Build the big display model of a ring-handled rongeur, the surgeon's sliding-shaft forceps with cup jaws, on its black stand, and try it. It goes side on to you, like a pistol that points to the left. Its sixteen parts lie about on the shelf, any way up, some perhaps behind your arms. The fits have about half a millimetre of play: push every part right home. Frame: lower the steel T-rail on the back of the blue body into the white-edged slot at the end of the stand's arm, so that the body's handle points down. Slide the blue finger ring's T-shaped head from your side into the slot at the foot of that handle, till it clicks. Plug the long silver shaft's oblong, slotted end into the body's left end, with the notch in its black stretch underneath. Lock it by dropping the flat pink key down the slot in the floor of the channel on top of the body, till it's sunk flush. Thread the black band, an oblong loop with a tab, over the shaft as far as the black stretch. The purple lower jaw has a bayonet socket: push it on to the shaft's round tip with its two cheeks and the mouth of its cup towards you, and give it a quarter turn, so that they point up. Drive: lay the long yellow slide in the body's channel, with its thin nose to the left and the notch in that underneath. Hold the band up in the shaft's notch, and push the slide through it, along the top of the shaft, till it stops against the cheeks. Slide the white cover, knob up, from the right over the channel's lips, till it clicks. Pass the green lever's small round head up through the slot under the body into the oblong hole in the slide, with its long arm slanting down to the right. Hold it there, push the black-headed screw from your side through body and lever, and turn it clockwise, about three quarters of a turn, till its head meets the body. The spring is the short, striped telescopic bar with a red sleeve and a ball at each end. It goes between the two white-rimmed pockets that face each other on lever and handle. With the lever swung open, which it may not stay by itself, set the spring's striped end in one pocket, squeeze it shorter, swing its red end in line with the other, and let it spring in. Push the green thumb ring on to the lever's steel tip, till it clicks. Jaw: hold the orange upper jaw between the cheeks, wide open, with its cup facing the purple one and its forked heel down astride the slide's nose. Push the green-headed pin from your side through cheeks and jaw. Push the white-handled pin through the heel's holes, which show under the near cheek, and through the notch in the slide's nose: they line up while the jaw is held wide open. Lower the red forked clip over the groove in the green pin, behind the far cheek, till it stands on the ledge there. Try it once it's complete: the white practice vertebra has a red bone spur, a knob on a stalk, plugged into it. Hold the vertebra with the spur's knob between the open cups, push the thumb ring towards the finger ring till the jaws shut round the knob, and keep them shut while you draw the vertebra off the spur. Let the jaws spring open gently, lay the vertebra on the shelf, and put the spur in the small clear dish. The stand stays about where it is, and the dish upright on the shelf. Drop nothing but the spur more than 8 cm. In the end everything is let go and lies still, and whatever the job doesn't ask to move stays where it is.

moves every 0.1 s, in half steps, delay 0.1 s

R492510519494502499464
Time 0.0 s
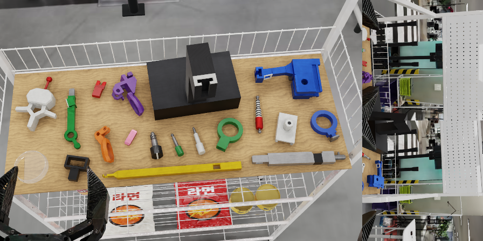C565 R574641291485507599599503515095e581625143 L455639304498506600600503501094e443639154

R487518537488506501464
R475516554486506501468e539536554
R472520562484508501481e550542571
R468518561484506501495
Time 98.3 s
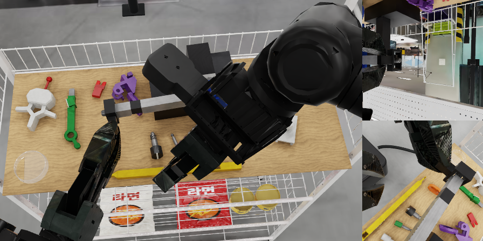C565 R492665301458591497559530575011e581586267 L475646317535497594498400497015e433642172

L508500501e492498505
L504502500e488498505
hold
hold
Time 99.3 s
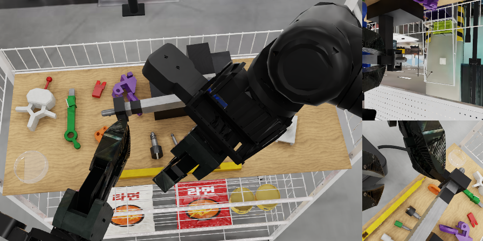C565 R492665301458591497559530575011e581586267 L479646317535496594498400497015e434643174

L516502503
L520500504498498500490e495500510
L514500501e489498509
L516500499
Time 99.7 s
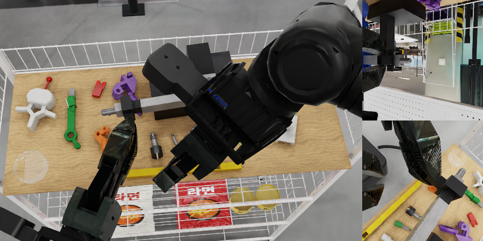C565 R492665301458591497559530575011e581586267 L481646318534497594498400497015e434643175

L516502501
L516506501
L510504501
L504502500
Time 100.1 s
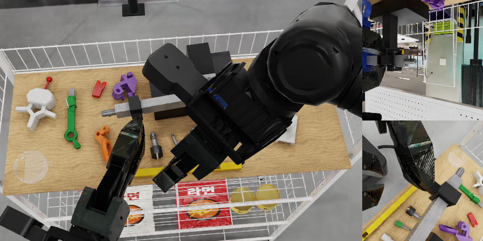C565 R492665301458591497559530575011e581586267 L484647318534497594498400497015e435643175

hold
hold
L500502500500500500514
L500502500500500500510
L500500500500500500508
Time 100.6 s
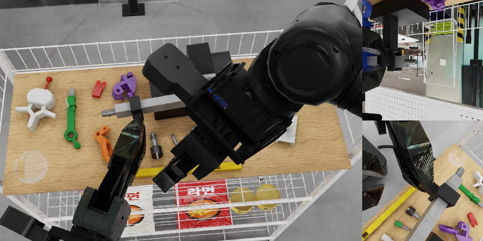C565 R492665301458591497559530575011e581586267 L484647318534497594498400497019e435644176

hold
hold
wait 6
L492500479
L486502459500500502500
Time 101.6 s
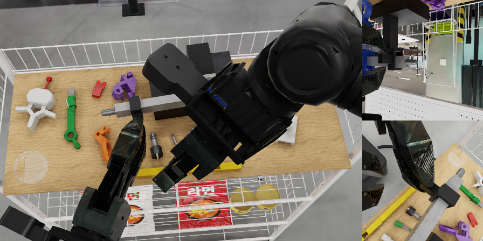C565 R492665301458591497559530575011e581586267 L484647318534497594498400497024e434643175

L479514460503504516500
L480520472507510529500
L481524490509512535507
L486530499509512537507
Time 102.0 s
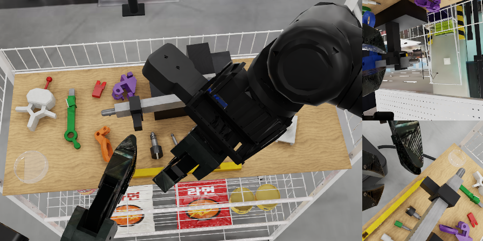C565 R492665301458591497559530575011e581586267 L481649311539498592512401493024e427640171

L485528507509512537506
L487528511509514535500
L486528517509514535500
L486528521509512537500
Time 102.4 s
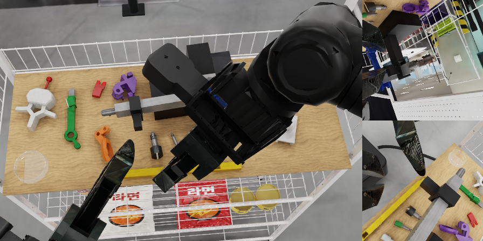C565 R492665301458591497559530575011e581586267 L479654312547503588536408484030e419637176

L486526525509512537500
L487526529509514537500
L485528535511514537500
L483528539511512537500
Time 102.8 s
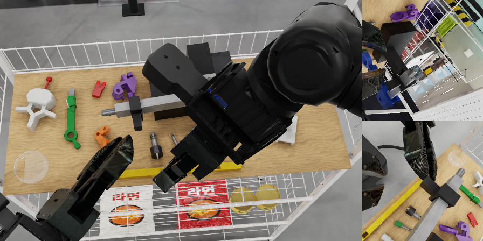C565 R492665301458591497559530575011e581586267 L477659317554511584557422474031e413634184

L483528539509512537500
L485526539509512537500
L485526539509512537500
L485526537509514535500
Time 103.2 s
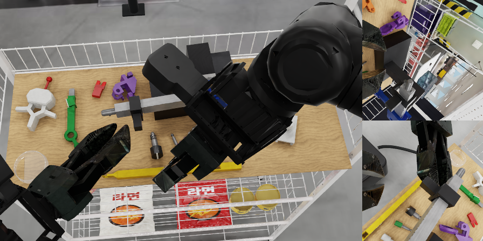C565 R492665301458591497559530575011e581586267 L474665325557520580572442463031e410631194

L483526539509514535500
L481528538509512537500
L483526539509512537500
L483526539509512537500
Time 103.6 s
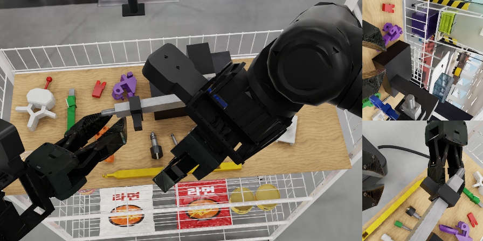C565 R492665301458591497559530575011e581586267 L471670332558529576580465452031e409628204

L483526539509512537500
L485526537509512535500
L485524537509512535500
L485522533507512531500
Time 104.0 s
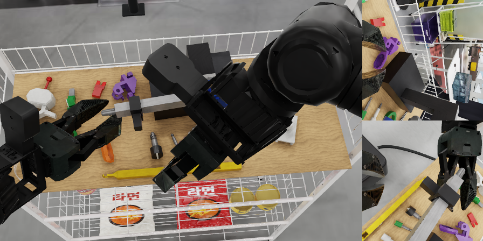C565 R492665301458591497559530575011e581586267 L468675340556539573582491443031e410625213

L490514523504508520500
L490514519504506518500
L492514517505506516500
L495512516503504514500e513500515
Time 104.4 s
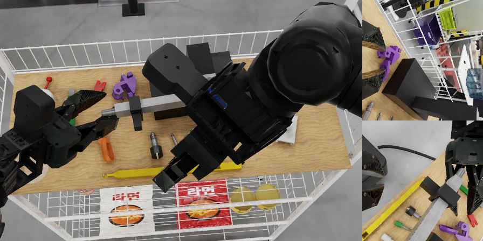C565 R492665301458591497559530575011e581586267 L466678345553545572578507438031e411623218

L493510513503504512500
L495506510503504508500
L491506511503502510500
L495510510501504510500
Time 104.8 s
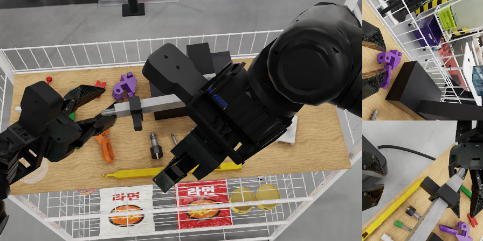C565 R492665301458591497559530575011e581586267 L465680347551548571575515436031e413623221

L495508512503504510500
L495506508501502506500
hold
hold
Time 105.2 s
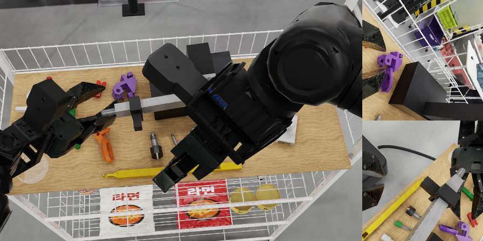C565 R492665301458591497559530575011e581586267 L465681349550550571573520435031e414623223

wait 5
L505506508
L511512517
L512512519
L507510515
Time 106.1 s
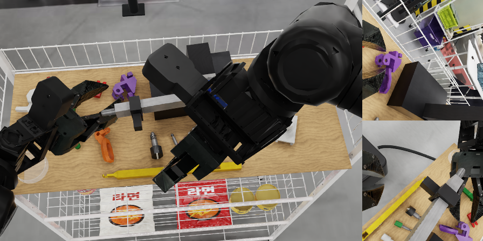C565 R492665301458591497559530575011e581586267 L466682351550550571573519434031e416623225

L505508512
L505508510
L505508510
L505508510
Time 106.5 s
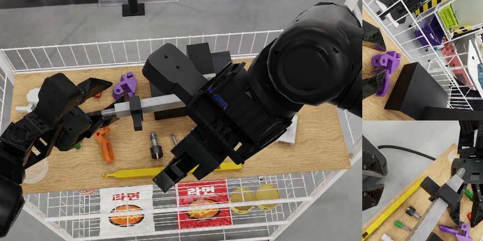C565 R492665301458591497559530575011e581586267 L468684353550550571573519435031e419623228

L505508510
L503504506500500502469
L500500502500500502469
L500498500502500500477
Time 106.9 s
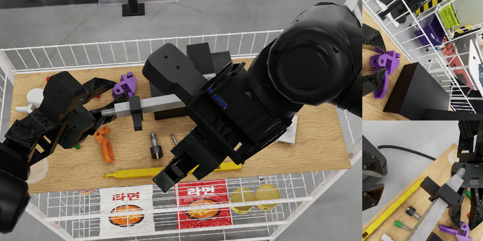C565 R492665301458591497559530575011e581586267 L469686355550551570573519434023e421623229

L500498502502500500478
L498500500500500500478
L498500500500500500478
hold
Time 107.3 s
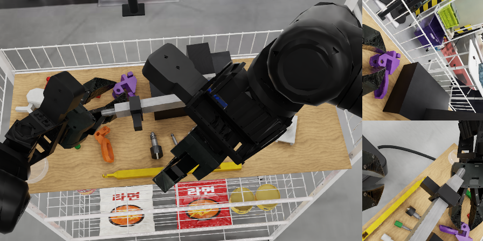C565 R492665301458591497559530575011e581586267 L469686355550550571573520434022e421623229

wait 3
L496478498
L495456493500500502490
L487444485509502515490
L484444477514504527490
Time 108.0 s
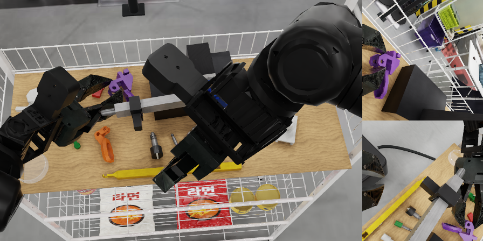C565 R492665301458591497559530575011e581586267 L466680354548551571572522435022e417622227

L483460468515506533490
L487466469517508534490
L485474465517506536490
L483474466517506536490
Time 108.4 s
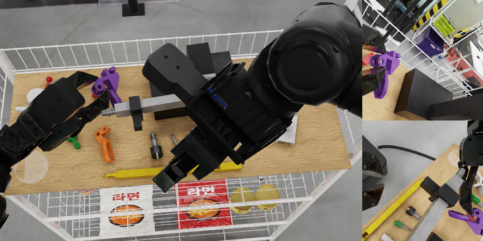C565 R492665301458591497559530575011e581586267 L461672349538553576562546437022e407618221

L487472467517508536490
L483474468517506536490
L485474469517506536490
L487474471517506536490
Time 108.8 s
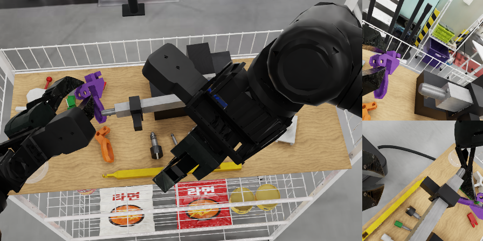C565 R492665301458591497559530575011e581586267 L456667344528552581547566441022e401614217

L488474473517504536490
L490472475517504536490
L492474477515506535490
L492474479515504535490
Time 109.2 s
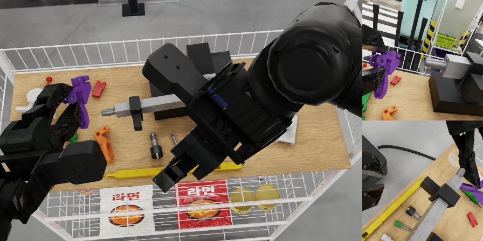C565 R492665301458591497559530575011e581586267 L452661338515547587523584451022e397610214

L494476479515504535490
L500478480515504535490
L496478482517504536490e502502500
L498480482515504535490e502504500
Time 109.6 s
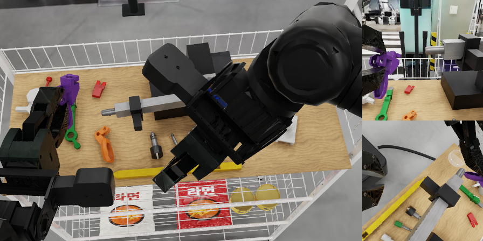C565 R492665301458591497559530575011e581586267 L449655335506539592498592461022e396608214

L496484480513502535490
L498482482515504535490
L498480482517504536490
L494482481515502535490
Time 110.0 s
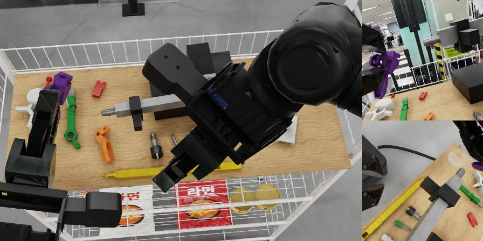C565 R492665301458591497559530575011e581586267 L448651332500530595476593471022e396608215

L491484483515502535490
L491482485515502537490
L489484485515502537490
L491482485515502537490
